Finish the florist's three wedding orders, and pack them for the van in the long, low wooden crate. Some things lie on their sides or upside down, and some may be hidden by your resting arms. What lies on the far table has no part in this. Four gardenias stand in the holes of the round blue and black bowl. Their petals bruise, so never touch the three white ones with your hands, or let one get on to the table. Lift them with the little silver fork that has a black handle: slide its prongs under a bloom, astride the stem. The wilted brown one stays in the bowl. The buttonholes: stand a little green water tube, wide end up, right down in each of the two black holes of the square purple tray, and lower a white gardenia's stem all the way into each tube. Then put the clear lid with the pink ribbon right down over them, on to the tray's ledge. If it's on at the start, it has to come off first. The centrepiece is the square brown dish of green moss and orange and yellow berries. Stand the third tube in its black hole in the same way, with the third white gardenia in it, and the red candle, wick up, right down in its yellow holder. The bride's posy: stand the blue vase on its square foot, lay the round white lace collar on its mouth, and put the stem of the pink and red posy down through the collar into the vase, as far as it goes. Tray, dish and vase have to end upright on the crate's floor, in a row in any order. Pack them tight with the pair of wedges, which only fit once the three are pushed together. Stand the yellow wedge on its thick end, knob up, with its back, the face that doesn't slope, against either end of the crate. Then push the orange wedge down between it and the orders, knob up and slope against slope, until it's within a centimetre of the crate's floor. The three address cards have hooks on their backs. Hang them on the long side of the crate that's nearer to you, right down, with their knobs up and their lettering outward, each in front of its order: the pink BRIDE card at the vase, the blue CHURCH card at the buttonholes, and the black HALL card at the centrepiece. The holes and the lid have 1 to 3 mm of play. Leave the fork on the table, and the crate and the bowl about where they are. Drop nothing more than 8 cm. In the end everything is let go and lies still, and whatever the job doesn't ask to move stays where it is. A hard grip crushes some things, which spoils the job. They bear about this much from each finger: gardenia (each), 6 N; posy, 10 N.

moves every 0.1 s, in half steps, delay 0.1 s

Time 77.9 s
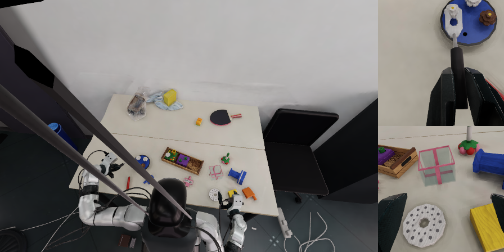C551 R559729326486531594598517509083e542710243 L411724356541576550577501436012e409688290

L500506496
L500504496
L502504498
hold
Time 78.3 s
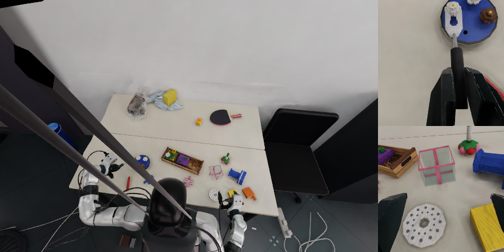C551 R559729326486531594598517509083e542710243 L411725355541576550577500436012e409688290

hold
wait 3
L500520502
L500542502
L500556502
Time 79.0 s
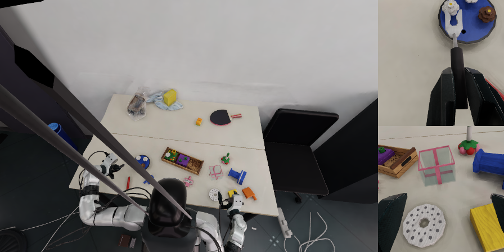C551 R559729326486531594598517509083e542710243 L412727355542576549576500435012e409689290

L498558502
L502540506
L507522512
L511510515
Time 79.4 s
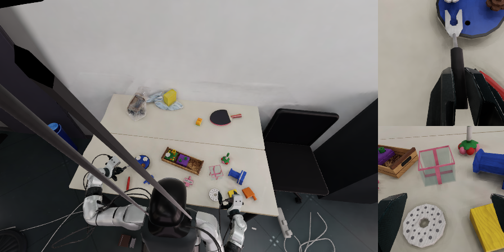C551 R559729326486531594598517509083e542710243 L413735356542576549576500435013e410694291

L513506517
L513506517
L515504517
L515504515
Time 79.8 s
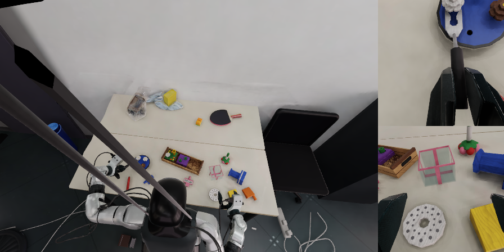C551 R559729326486531594598517509083e542710243 L415736360542576549576500435013e411695294

L513504513
L511504511
L509502512
L509502512
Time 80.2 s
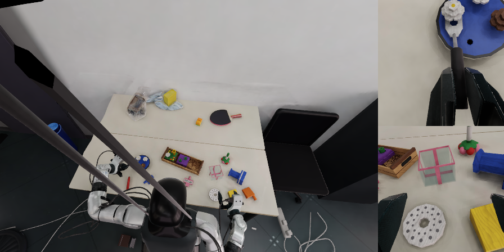C551 R559729326486531594598517509083e542710243 L418736362542576549576500435013e412696296

L509502514
L506502508
L502502504
hold
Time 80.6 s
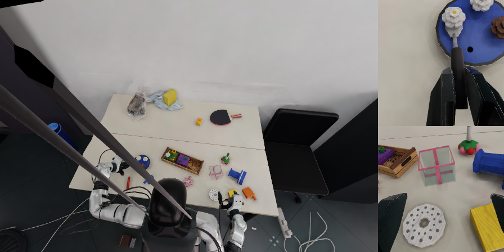C551 R559729326486531594598517509083e542710243 L419736364542577549576500435013e412696298

hold
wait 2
L500492502
L500484502
L500476502
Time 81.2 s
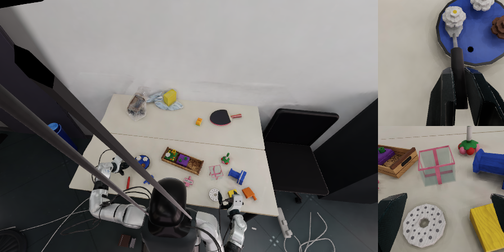C551 R559729326486531594598517509083e542710243 L419736364541577549577500436013e412696298

L500472502
L502470502
L504468502
L504468502
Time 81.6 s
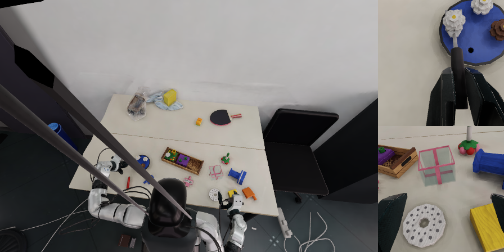C551 R559729326486531594598517509083e542710243 L419733364540578549577501436013e412694298

L502468500
L506462502
L510454503
L542456508502504496490
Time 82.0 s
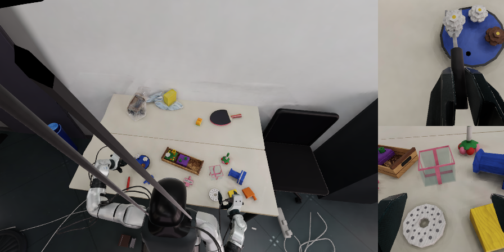C551 R559729326486531594598517509083e542710243 L419727364540578549577501436013e411691299

L573462512502506496490
L597470513502508498490
L603482506498508498490
L604490498496508498490
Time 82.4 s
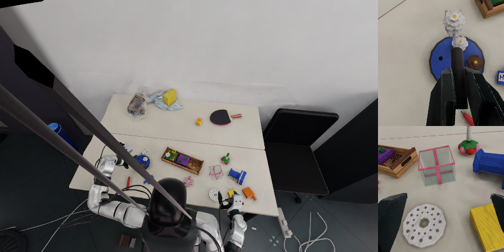C551 R559729326486531594598517509083e542710243 L431720367543576549574502433013e412690302

L604494494496508498490
L606498490496510500490
L604500490496510500490
L596504491496510502490
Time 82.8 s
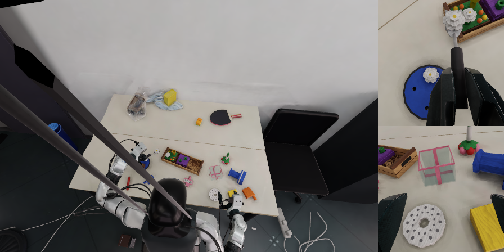C551 R559729326486531594598517509083e542710243 L451718368546575547570502428013e417694310

L588508493494508502490
L580510496496508502490
L576514498496506502490
L576516500498504502490
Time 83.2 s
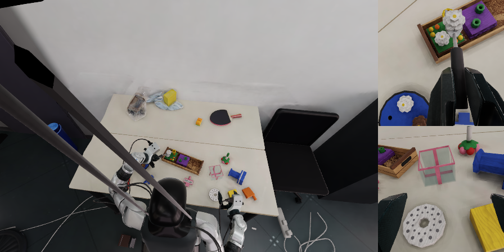C551 R559729326486531594598517509083e542710243 L467718368548576544566502425013e426698320

L580516500496506500490
L592518497494506498490
L596518501
L578524498
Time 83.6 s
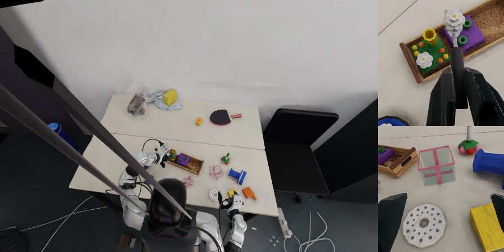C551 R559729326486531594598517509083e542710243 L482720369549576543564502423013e434699325

L552526497
L526516501
L514506499e498494502
L506502500e492490500
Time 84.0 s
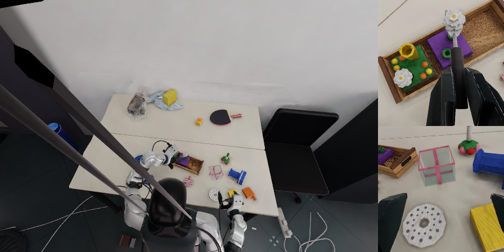C551 R559729326486531594598517509083e542710243 L490724368549577541564501423013e441701328

L508498496
L514496493
L510494497
L508496498
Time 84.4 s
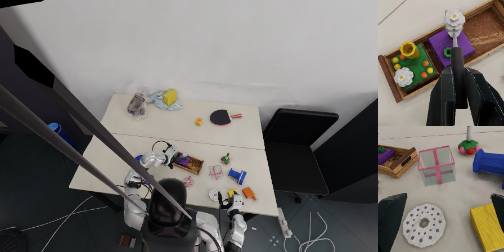C551 R559729326486531594598517509083e542710243 L490725368548577541564501423013e440700328

L506498498
hold
hold
hold
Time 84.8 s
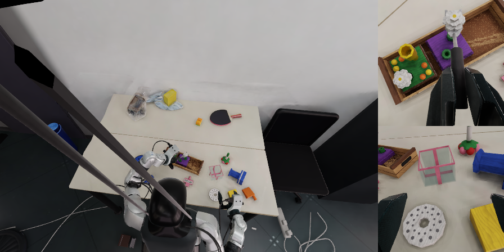C551 R559729326486531594598517509083e542710243 L490724368549577541563501423013e440700328

hold
L500502502
L500506502
L500510502
L498510504
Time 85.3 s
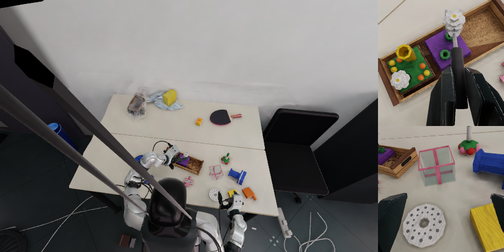C551 R559729326486531594598517509083e542710243 L491725368550577540563500422013e440700328

L496512502e482486497
L496512502e480484497
L500514498
L506512496
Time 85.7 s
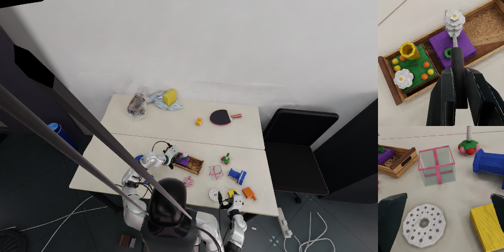C551 R559729326486531594598517509083e542710243 L490726369548577542564502423013e438698328

L500510498
L498512500
L496516500e488494497
L496520502e488496495
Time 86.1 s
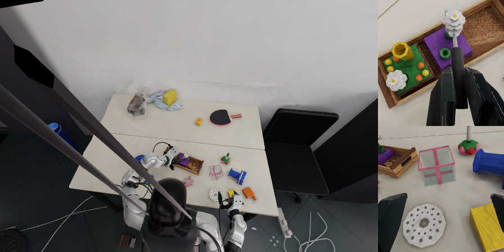C551 R559729326486531594598517509083e542710243 L491728368550577541563500423013e437699327

L498522500
L504518498
L500516500
L496516502
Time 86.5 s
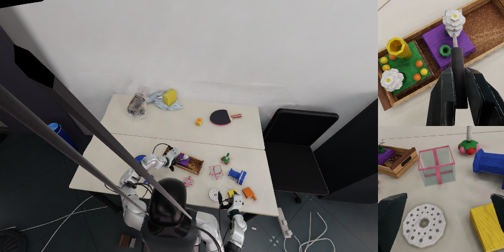C551 R559729326486531594598517509083e542710243 L491731368549577540563500423013e436699327

L496516502
L496516502
L496508502
L496504502
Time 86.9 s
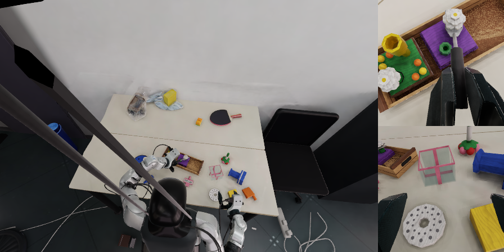C551 R559729326486531594598517509083e542710243 L491734368549577541563500423013e436699326

L496504502
L496504502
L496502502
hold
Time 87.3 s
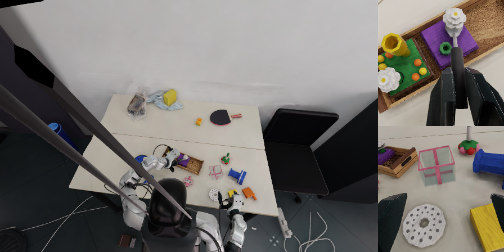C551 R559729326486531594598517509083e542710243 L491734368549577541563500423013e435700326

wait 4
L494500494
L487500491
L487500485
L489498485
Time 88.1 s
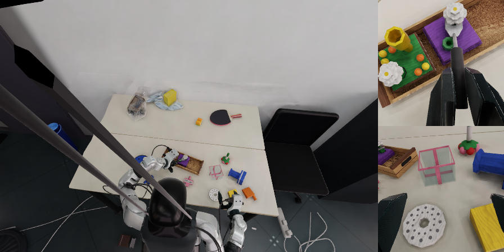C551 R559729326486531594598517509083e542710243 L489734368548577542564501423013e434700325

L487498481
L483496479
L485496479
L489494481
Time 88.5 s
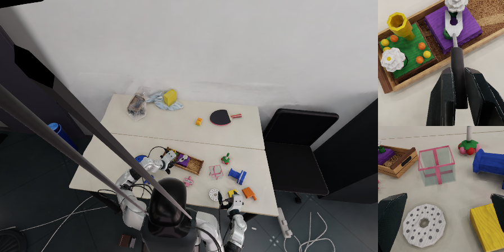C551 R559729326486531594598517509083e542710243 L485734365548577542564502423013e431700323

L493490484
L493490484
L495486486
L495486488
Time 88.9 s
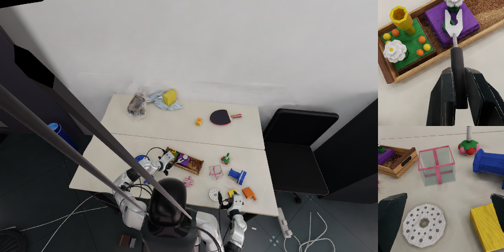C551 R559729326486531594598517509083e542710243 L483733363549577542564502423013e428700321

L498484492
L500480494
L500478494
L498476494
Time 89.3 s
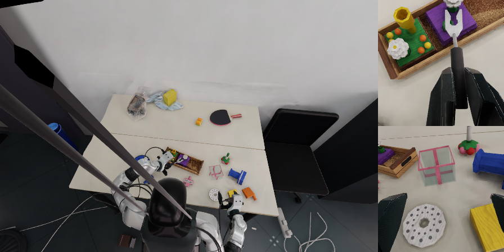C551 R559729326486531594598517509083e542710243 L482730362549577542564501423013e427698320

L480478495
L464480496500502496490
L428484498498504494490
L402486503500506492490
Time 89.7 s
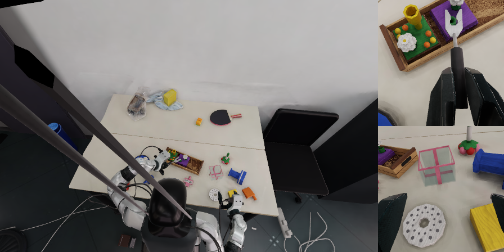C551 R559729326486531594598517509083e542710243 L476727361550577540563499423013e423695318

L390486510502506494490
L398484512504510494490
L401486516504508494490
L397488516504508496490
